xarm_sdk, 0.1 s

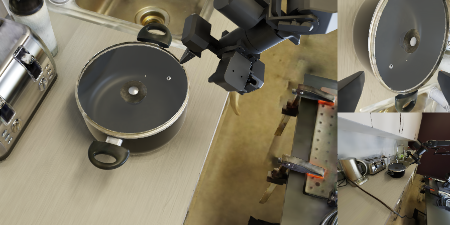R 439 84 202, 61 12 -78, 77 14 62, 72. Camera 334 542 830, 17 -47 -86, -94 -34 0
arm.set_servo_cartesian([439.4, 83.8, 202.5, 141.3, -0.3, 100.8])
arm.set_gripper_position(711)

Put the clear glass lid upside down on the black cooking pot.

arm.set_servo_cartesian([422.1, 80.6, 227.4, 142.1, -0.5, 100.8])
